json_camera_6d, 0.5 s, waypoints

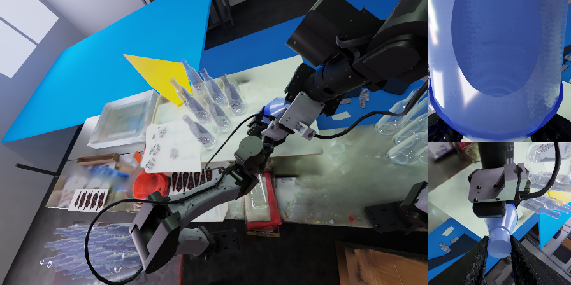R 195 -97 414, -3 7 100, -86 -50 1, 30. L 187 -90 544, 39 -85 35, 90 43 4, 67. Camera 702, -39 -42 -82
{"right": {"position": [0.195, -0.097, 0.414], "rotation": [-0.502, 0.861, -0.080, -0.864, -0.503, 0.010], "gripper": 0.030}, "left": {"position": [0.187, -0.090, 0.544], "rotation": [0.186, -0.300, -0.936, 0.903, 0.428, 0.043], "gripper": 0.067}}

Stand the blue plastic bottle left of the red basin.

{"right": {"position": [0.196, -0.097, 0.419], "rotation": [-0.980, 0.190, -0.057, -0.193, -0.979, 0.064], "gripper": 0.023}, "left": {"position": [0.188, -0.092, 0.539], "rotation": [0.167, -0.282, -0.945, 0.902, 0.431, 0.031], "gripper": 0.027}}
